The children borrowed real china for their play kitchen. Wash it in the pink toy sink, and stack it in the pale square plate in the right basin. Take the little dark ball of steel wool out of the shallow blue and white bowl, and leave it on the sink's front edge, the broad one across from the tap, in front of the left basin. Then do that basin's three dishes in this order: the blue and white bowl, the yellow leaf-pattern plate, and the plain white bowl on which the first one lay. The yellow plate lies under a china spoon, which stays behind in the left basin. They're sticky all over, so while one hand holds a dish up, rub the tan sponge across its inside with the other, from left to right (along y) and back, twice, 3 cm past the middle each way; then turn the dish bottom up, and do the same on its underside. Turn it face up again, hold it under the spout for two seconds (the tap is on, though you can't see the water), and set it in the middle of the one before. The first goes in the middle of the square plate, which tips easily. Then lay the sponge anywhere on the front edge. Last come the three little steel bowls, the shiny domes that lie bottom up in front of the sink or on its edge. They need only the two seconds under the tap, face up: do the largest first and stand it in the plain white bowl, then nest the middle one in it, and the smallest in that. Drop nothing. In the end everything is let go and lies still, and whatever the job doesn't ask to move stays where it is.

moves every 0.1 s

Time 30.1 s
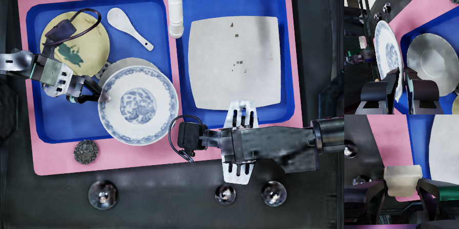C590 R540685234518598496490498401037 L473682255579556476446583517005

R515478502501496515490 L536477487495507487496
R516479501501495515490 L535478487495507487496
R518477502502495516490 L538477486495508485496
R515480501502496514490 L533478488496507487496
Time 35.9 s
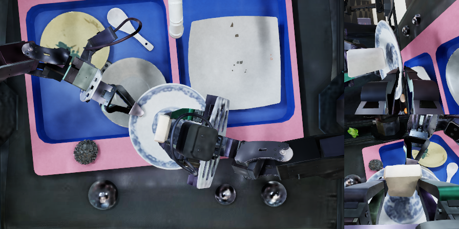C590 R495661241420558518477499403036 L489674248584537460467593516005

R476519500501500504490 L505492501
R484521500501499504490 L505492501
R491518500 L505492501
R496517501 L505492500
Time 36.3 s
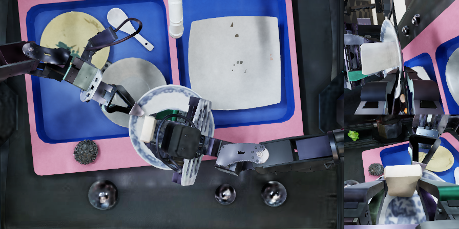C590 R489666241418554518478498402036 L489675248584537460467593517005

R500514502 L504492501
R502511502 L505490501499499497495
R509510502 L505489501499499497496
R516511502 L505489501499499497496
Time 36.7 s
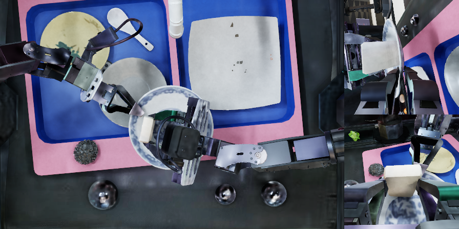C590 R490667241417553517479499402036 L489675248584538460467593518005

R530512501 L505489500499499497496
R541515502500502497490 L504489500499499497496
R535515502501502497490 L504489500499500497496
R536512501501501497490 L504488498499500497496
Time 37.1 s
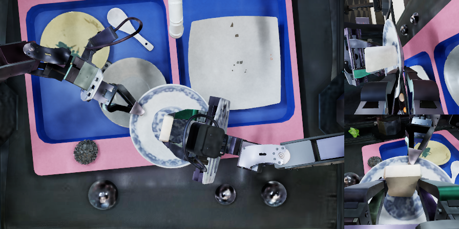C590 R499668241417553518479499402036 L489675248584538461466593518005

R541509500500501497490 L504488499498500497496
R537506499 L504488499499500496495
R531504498 L504489498499500497495
R526502498 L504490499499500497495
